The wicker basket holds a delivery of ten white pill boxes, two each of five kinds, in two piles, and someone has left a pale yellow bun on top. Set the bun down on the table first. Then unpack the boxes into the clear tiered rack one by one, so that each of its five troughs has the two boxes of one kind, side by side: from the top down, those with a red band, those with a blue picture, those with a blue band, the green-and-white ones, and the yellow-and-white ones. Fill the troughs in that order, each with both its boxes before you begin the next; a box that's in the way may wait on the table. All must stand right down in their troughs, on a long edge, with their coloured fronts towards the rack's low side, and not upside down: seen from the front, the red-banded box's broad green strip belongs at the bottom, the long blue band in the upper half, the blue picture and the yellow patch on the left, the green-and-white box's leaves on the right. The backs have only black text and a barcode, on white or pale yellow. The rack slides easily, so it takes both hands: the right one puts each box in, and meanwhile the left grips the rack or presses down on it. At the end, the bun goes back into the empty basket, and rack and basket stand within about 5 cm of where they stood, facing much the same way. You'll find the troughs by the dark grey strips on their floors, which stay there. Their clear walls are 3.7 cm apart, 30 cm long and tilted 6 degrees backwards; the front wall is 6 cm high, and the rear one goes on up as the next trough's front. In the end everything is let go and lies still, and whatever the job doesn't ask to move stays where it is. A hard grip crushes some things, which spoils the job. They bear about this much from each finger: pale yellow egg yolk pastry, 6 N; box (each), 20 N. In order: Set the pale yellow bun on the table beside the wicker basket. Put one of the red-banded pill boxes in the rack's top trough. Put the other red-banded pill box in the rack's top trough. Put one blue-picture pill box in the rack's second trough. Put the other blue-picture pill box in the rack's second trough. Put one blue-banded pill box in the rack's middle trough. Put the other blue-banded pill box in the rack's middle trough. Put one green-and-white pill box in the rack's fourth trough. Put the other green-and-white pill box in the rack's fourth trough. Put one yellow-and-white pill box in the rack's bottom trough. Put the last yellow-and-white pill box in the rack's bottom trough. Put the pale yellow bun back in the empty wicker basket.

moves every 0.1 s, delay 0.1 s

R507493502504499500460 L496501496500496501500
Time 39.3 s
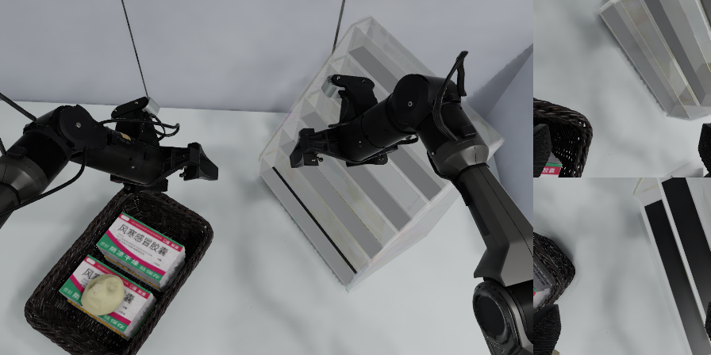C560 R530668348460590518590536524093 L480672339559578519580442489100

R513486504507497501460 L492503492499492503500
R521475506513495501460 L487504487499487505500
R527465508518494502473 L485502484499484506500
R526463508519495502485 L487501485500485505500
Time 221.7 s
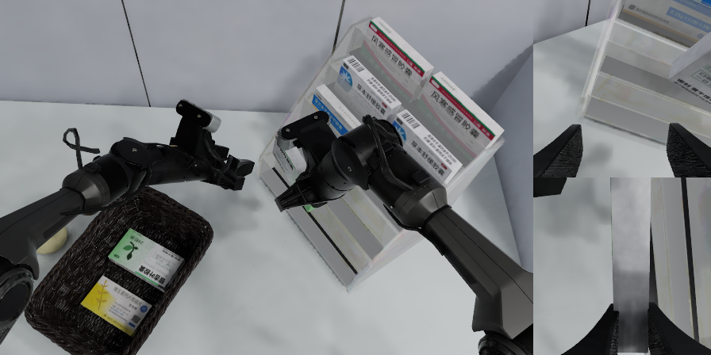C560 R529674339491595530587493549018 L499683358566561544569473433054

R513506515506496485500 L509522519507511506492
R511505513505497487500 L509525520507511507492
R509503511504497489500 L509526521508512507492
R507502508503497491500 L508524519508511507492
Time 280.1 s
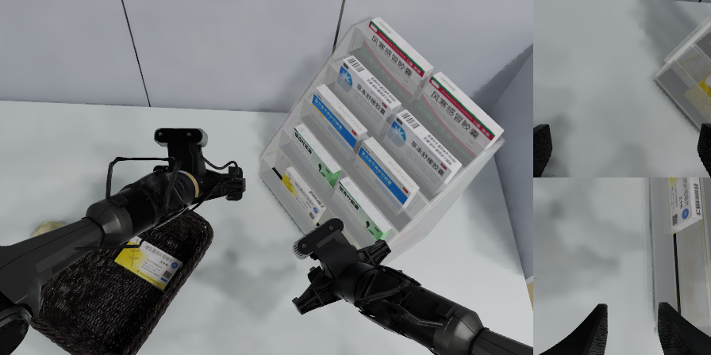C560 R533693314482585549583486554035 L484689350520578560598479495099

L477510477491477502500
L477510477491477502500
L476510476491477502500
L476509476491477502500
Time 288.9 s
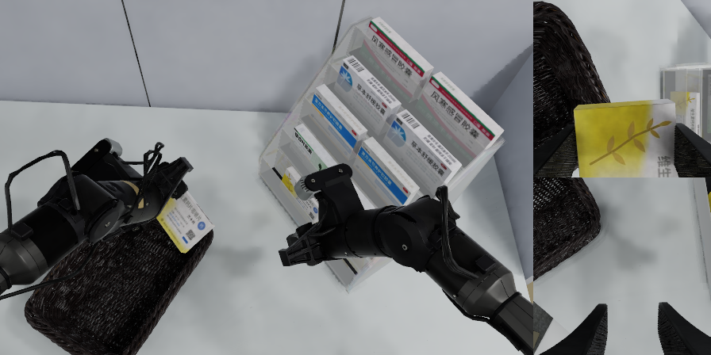C560 R519666316453584529583531546035 L473670332528580553573447542062

R482470500487501514500 L523476503512513492500
R483471501488501513500 L522476503512513493500
R483471501488501513500 L521477503511512493500
R484471502488501513500 L519477504511511493500
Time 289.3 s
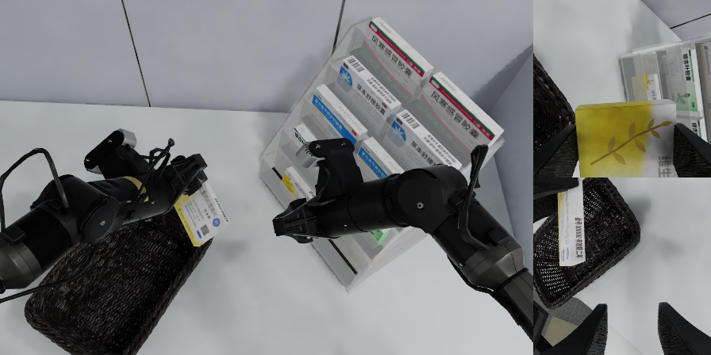C560 R513655317441578520578548539035 L481664333542572555574437525060

R481474502488501513500 L522473505513513491500
R477477503488501513500 L525469506515514490500
R480487502490501510500 L521473506513512492500
R485496502493501506500 L514479505510508494500
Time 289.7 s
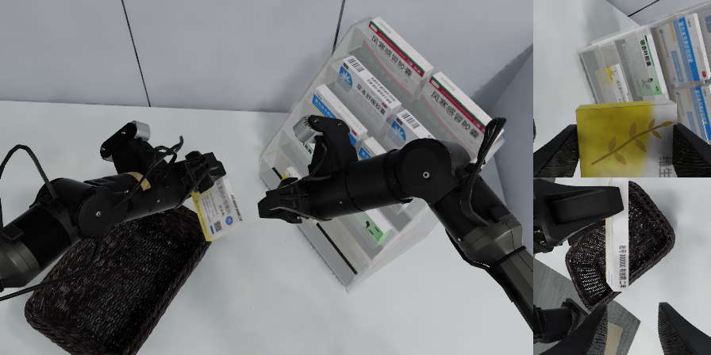C560 R507648317432572513572562533035 L489658334557561555570429506060

R490502501496501503500 L509484505507505496500
R491504502497500502500 L507487505506504497500
R492503503 L505489504505502497500
R493502503 L502491504504501498500
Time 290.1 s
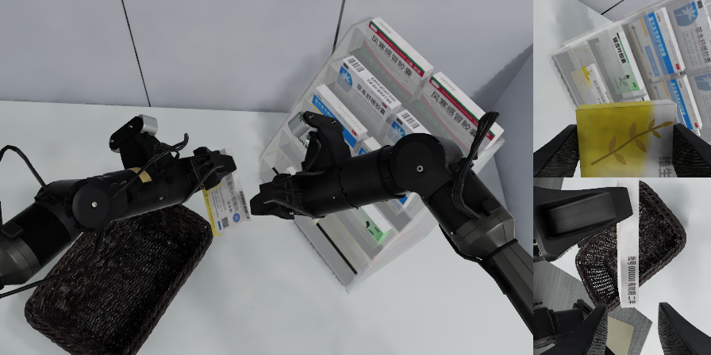C560 R505649317431572512571563530035 L492655335562556555567426499060

R494501502 L500493503
R495499502 L499495503
R495499502 L499495503
R496499502 L499495503
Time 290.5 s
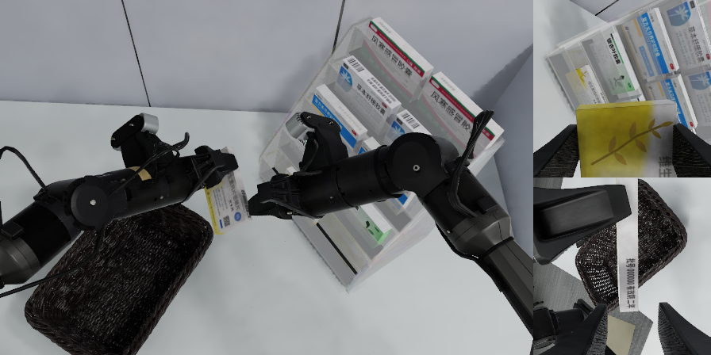C560 R505649318431572511571564530035 L492655335563555555567426498060

R496499502 L499496502
R498498501 L500496501
R499498501 L500497501
R499498501 L500497500
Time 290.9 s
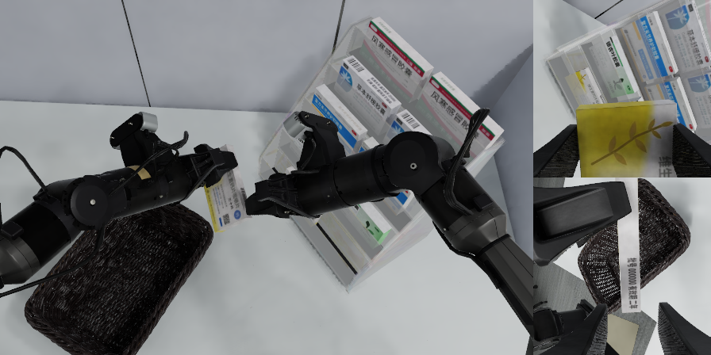C560 R504650318430571511570565529035 L492654335563555556567426498060

L500498500
hold
hold
hold
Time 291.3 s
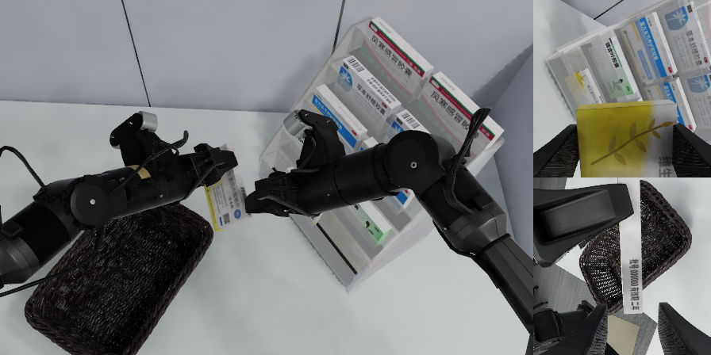C560 R504649318430571511570565529035 L492654335563554556567426497060

R496504501
R492508502501499499500
R487514504
R484518505502499499500
R486517504
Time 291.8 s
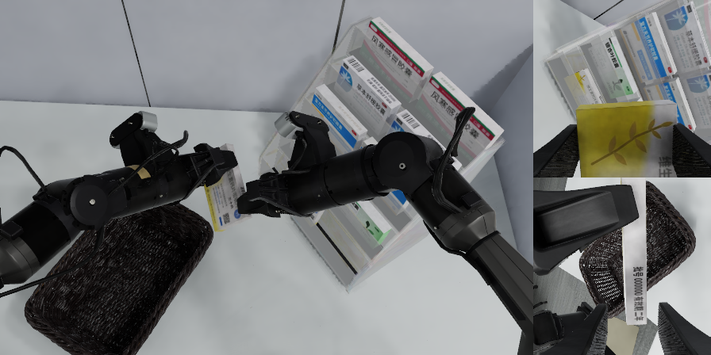C560 R500651319430570511570565531035 L492654335563554556567426497060

R490516502
R496512500
R499508499
R501506499499500499495
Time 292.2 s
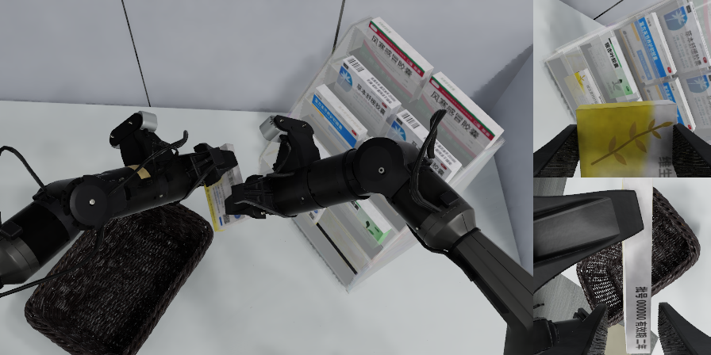C560 R497654320430570512570564532035 L492654335563554556567426497060

R502506498499500499495
R502506498499500499492
R502505498499500499492
R501503499499500500492
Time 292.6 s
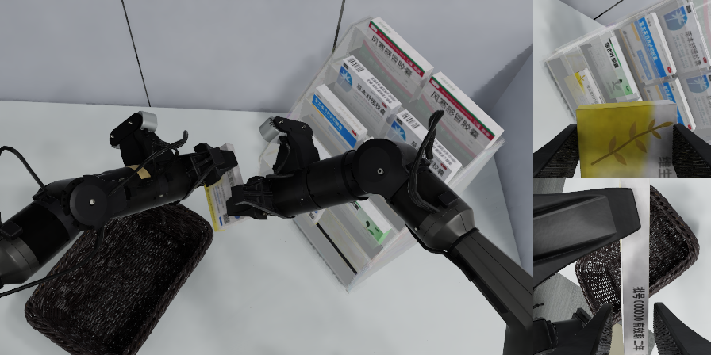C560 R497655320430571512570564532024 L492654335563554556567426497060

R501502499500500500492
R501501500500500500492
R501500500500500500492
R501499500500500500493
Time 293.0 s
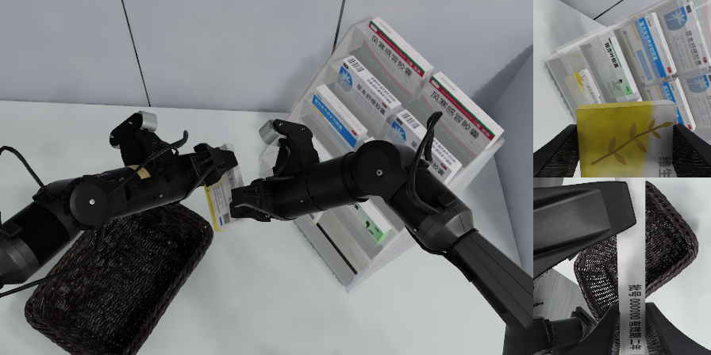C560 R497656320430571511570564532014 L492654335563554556567426497060

hold
hold
hold
hold
R500500500500500500507 L500500500499500500517
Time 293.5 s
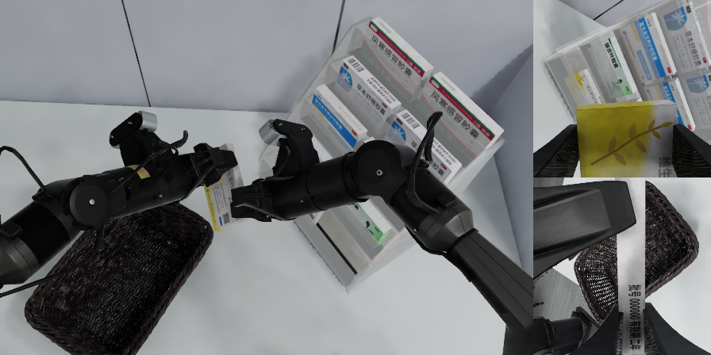C560 R497656320430571511570564532013 L492654335563554556567426497060

L500500500499500500517
L500500500499500500510
L500502499
L500503499
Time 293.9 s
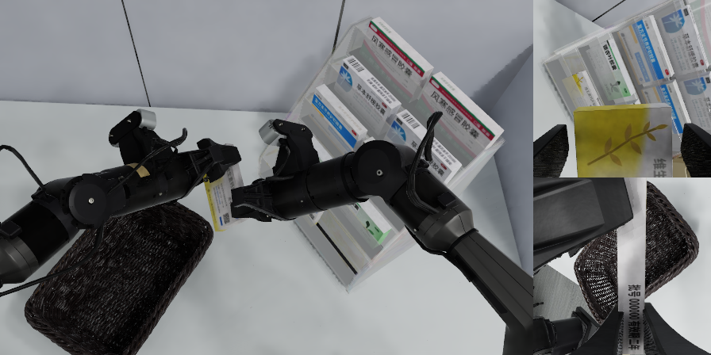C560 R497656320430571511570564532012 L492653336563554557566425498076

L500503499
R505504502 L497500496
R510509504 L494497494500501501500
R520518503501498494500 L495504500504505504500
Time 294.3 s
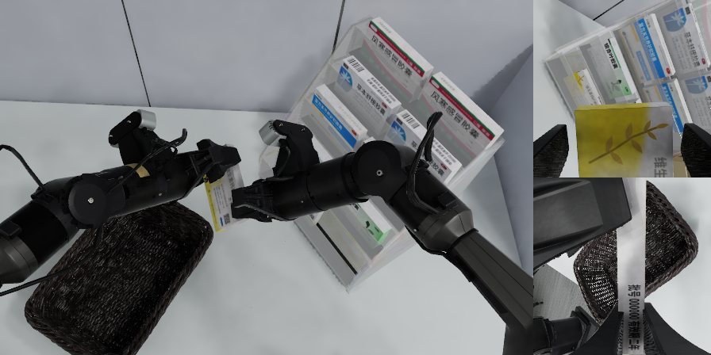C560 R498657320430571511570564532012 L492653335563554556567425498076

R527524502502497488500 L498512507507508507500
R521518500502497490500 L500514507506508506500
R525522497503496486500 L505523512506509507500
R529525495503496482500 L508529518508511509500
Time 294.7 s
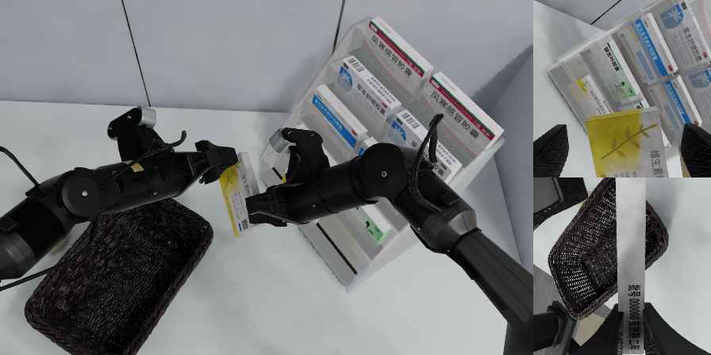C560 R505664321438577511575556534012 L491655338564554555570430486076

R526521495503496484500 L507527516507510508500
R529523495503496482500 L508526520509510508500
R531525494503496481500 L509525523511511509500
R526520494502497484500 L507520520510509507500
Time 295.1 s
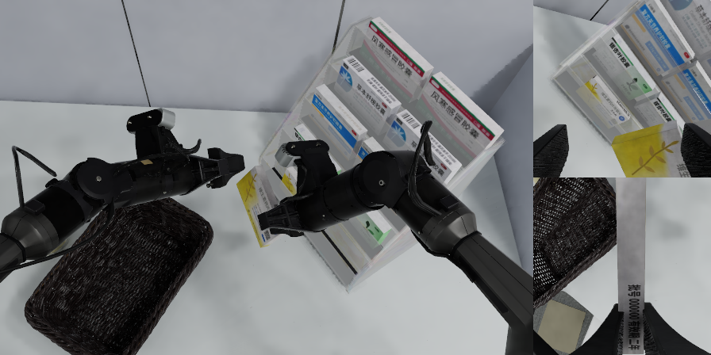C560 R514672320453587511583539540012 L494664343566556551574439471076

R528522493502496483500 L507522521510510508495
R530524493503496481500 L508524524511511509495
R525520493503496484500 L508521520509510507492
R527522494503496482500 L509524519509511508492
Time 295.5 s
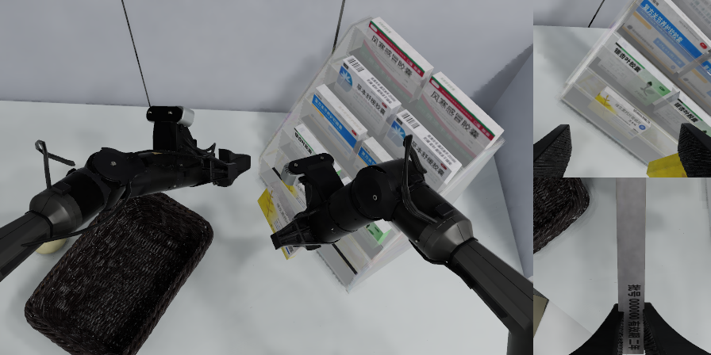C560 R523680318470595512586522546012 L496672350566556549575450456070

R530523494503496481500 L510525521510512508492
R525519495503497484500 L509521517508511507492
R528521496504497482500 L509523517509512507492
R530523496504497481500 L510525519510513508492
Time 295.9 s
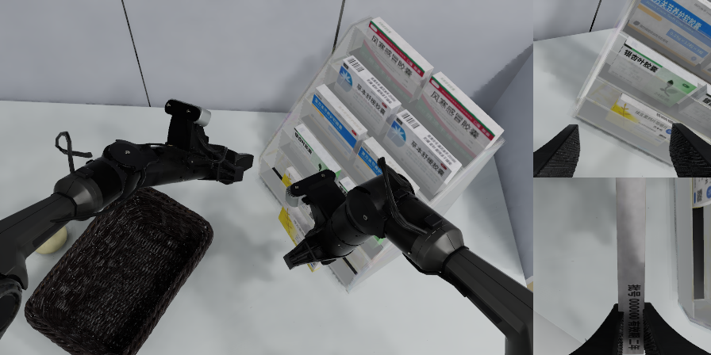C560 R532687316487598512586505550012 L498679357567557547573462443058

R524518498504497485500 L509521516508511507492
R520515500504498487500 L510524518509512508492
R517514501504498488500 L512527520510513509492
R511510501503498492500 L509522515508511507492
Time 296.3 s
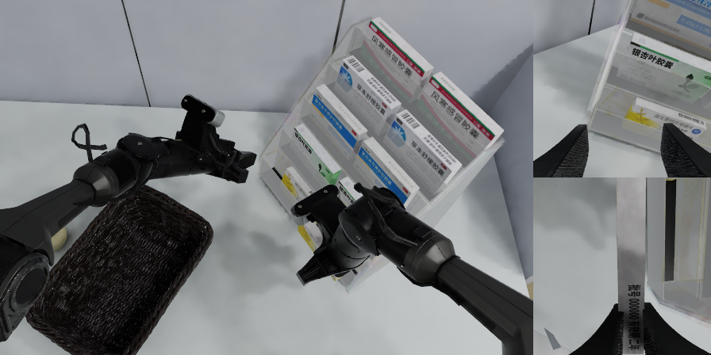C560 R540693315502599515584490553012 L501686364567558545568476431046

R507506501502499495500 L509524515508512508492
R502503502 L509524516508512508492
R500503502 L508521515508511507492
R500502502 L509521512506509506493
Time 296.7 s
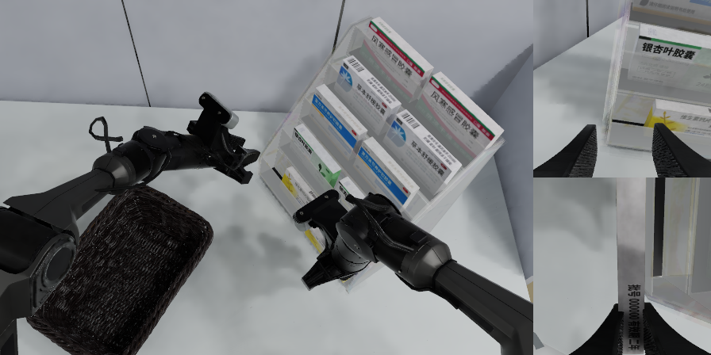C560 R542694315506599516583486554012 L504694370567560543560489421033

R500502502 L510518509504507504500
R500502501 L510515508503506503500
L509513506503505503500
L508511504502505502500
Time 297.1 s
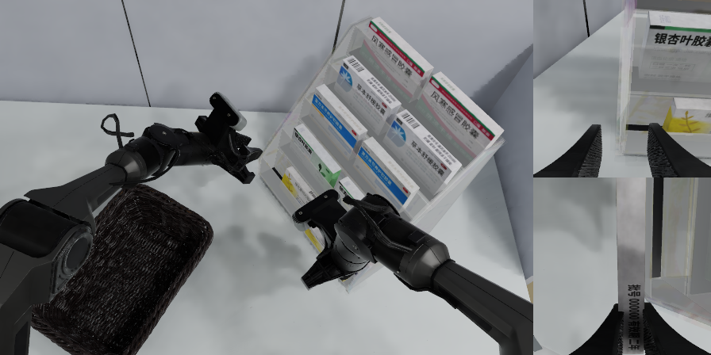C560 R542694315506598517583485554012 L506698374567561542557495418031

L506508501501504501500
L507507500
L508507499
L509507500
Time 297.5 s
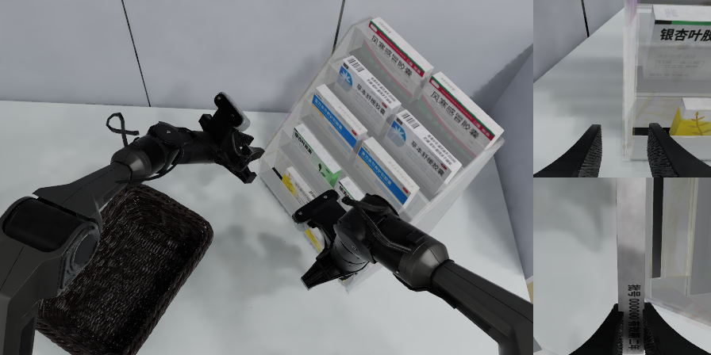C560 R542694315507598517583485554012 L507701376567561542555497417031

L510508499
L510507498
L509505497
L508503496
